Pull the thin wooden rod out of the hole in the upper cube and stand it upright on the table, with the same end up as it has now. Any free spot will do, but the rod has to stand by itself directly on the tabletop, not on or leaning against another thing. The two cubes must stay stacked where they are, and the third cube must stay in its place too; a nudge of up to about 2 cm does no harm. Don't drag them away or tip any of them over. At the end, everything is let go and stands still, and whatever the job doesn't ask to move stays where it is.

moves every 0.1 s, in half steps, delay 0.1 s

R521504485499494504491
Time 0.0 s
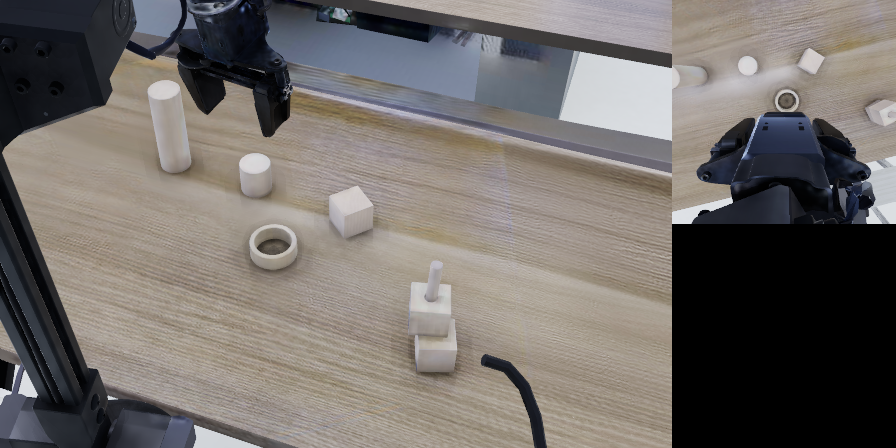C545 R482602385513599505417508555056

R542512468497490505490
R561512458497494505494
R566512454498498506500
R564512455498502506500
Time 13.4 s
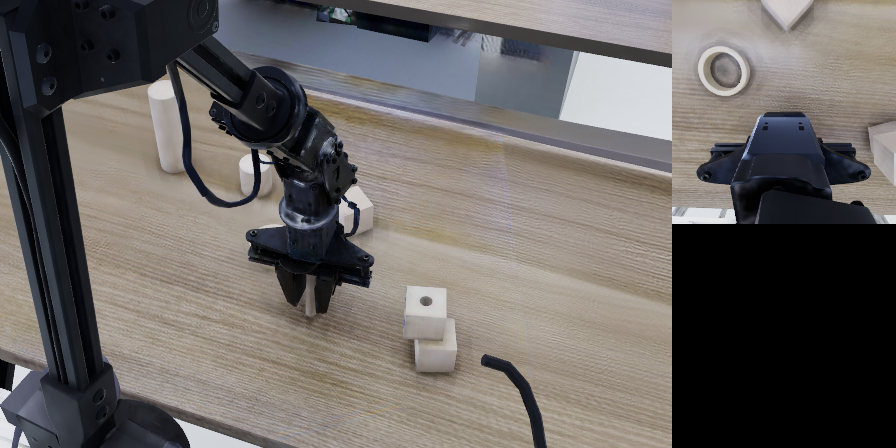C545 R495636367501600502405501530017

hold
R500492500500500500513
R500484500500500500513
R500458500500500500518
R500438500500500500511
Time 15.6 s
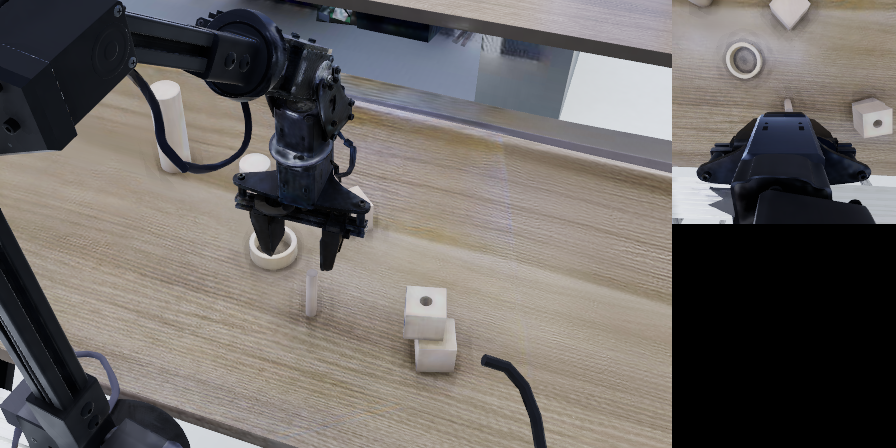C545 R493620366499600500405499531040

hold
hold
hold
hold
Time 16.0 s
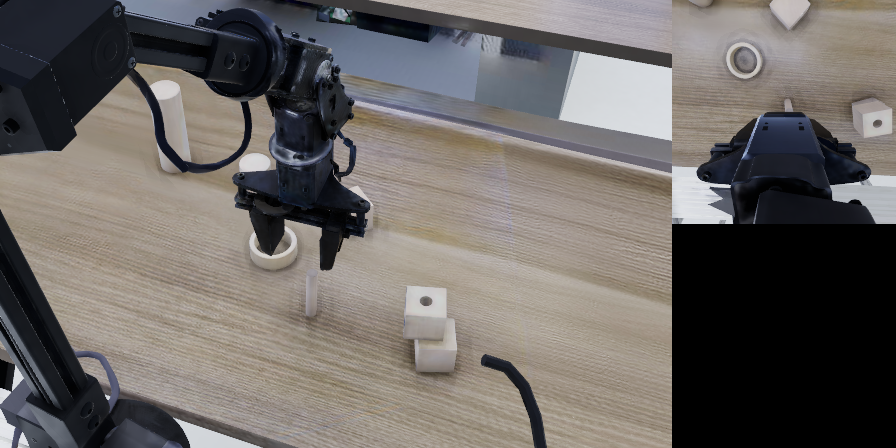C545 R493620366499600500405499531040

hold
hold
hold
hold
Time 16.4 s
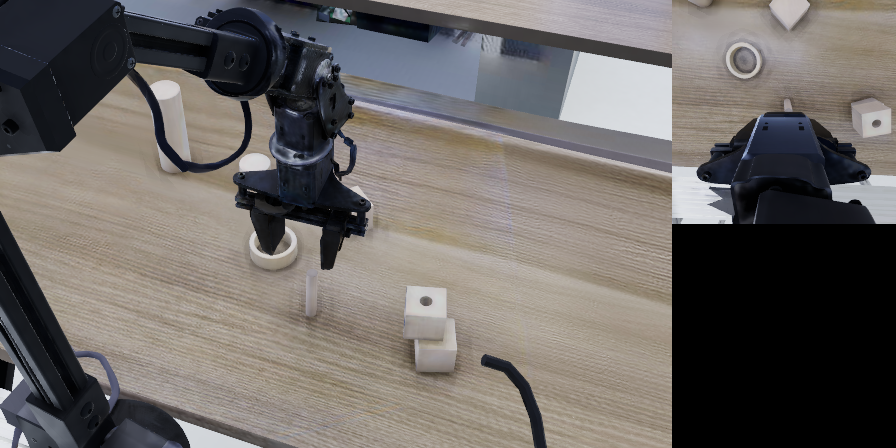C545 R493620366499600500405499531040

hold
hold
hold
hold
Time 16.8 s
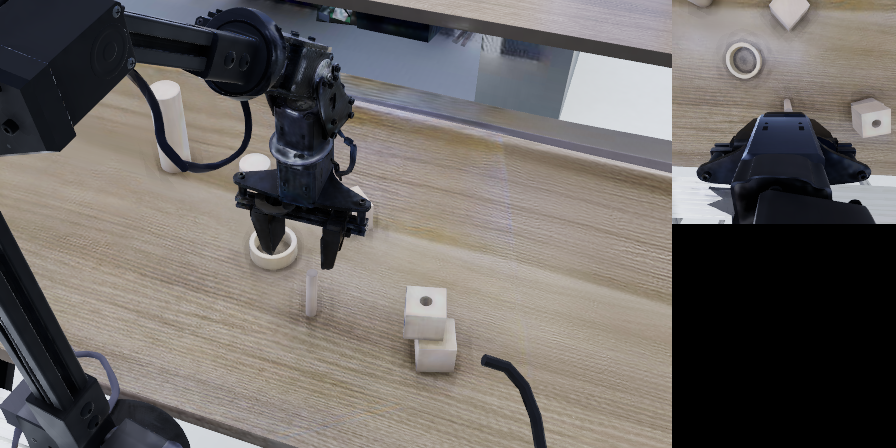C545 R493620366500600500405500531040

done
